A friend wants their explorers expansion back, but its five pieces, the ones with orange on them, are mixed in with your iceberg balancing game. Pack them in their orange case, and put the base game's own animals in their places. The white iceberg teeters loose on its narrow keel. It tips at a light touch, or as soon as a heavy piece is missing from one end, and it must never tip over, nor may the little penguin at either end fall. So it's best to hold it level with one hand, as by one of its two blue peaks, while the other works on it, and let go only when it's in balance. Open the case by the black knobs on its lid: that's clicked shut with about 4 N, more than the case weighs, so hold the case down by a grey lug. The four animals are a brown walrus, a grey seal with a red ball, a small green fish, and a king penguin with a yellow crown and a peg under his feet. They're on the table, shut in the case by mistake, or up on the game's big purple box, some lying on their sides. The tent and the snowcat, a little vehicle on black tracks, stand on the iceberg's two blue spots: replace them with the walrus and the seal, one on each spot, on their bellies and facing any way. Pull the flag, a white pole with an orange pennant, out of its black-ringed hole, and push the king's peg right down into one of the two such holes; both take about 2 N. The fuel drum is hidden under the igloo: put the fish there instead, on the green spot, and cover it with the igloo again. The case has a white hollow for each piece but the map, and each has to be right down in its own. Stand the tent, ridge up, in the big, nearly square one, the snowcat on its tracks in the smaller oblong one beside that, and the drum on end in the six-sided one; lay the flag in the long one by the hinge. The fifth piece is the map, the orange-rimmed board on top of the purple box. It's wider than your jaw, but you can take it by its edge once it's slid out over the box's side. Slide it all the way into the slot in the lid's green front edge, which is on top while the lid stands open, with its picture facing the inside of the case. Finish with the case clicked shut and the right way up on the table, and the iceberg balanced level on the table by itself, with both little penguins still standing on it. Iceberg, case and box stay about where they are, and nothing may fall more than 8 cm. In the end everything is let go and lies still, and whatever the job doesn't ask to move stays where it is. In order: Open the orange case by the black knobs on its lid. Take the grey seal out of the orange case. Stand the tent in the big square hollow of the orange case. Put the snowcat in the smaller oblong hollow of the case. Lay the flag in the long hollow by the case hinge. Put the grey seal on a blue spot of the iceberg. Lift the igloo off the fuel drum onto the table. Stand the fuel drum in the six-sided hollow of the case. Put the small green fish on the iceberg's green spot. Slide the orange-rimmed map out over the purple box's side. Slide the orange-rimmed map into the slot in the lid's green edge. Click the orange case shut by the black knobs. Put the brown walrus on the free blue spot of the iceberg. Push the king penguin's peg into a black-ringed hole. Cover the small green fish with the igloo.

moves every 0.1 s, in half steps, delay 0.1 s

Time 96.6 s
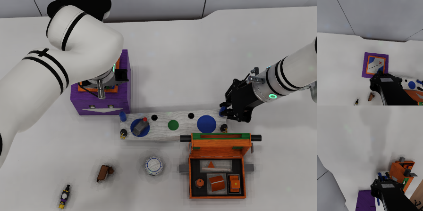C572 R538721319458591497504499400013e587628273 L477708329498599517599500514006e457603271

L502482500
L528474490
L549474478
L565492468
L563510470
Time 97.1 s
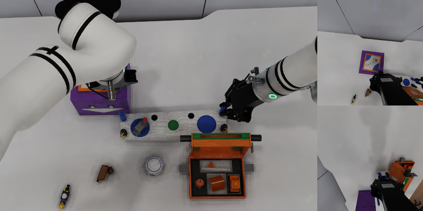C572 R538721319458591497504499400013e587628273 L484704326498599516599500515007e459600271

L565520470
L543512482
L543510482
L550516476
L565518468500504498495
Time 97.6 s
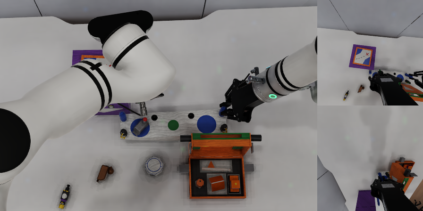C572 R538721319458591497504499400013e587628273 L496708320497599517599500515006e465600272

L560522472
L556526475
L554528475
L538520485
L519524495
